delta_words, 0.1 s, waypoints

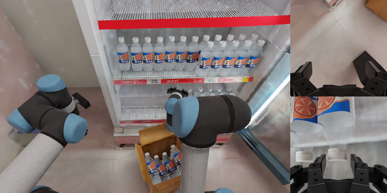R 212 734 722, 31 43 85, -94 -1 34, 40. L -325 626 369, 0 100 -2, 77 -1 -64, 85. Camera 1216, -2 74 67, 100 2 0

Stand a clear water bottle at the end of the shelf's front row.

R left 5 up 14 near 14 tipaway 0 open 1
